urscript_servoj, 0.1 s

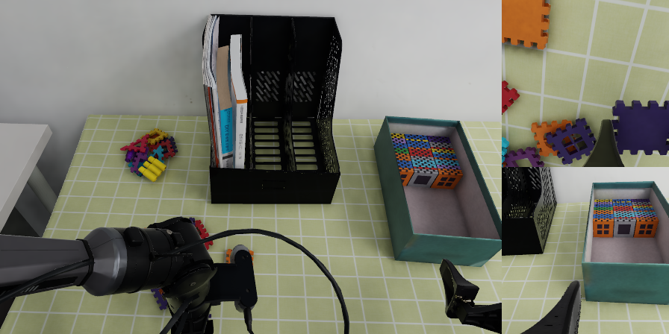R joints 1 -1 0 0 26 3, 169 -293 151, 93 2 -36, 1 -100 -5, 100. L joints -58 88 -40 5 45 21, 140 112 53, 7 4 -100, -99 -14 -7, 47. Camera -55 34 629, 65 -1 -76, 1 -100 1
servoj([0.0234, -0.0190, 0.0073, 0.0079, 0.4550, 0.0525]) # right
rq_move(0) # right
servoj([-1.0134, 1.5423, -0.6972, 0.0861, 0.7900, 0.3713]) # left
rq_move(136) # left

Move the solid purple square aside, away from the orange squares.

servoj([-1.0526, 1.5970, -0.7709, 0.0316, 0.8271, 0.4474]) # left
rq_move(167) # left
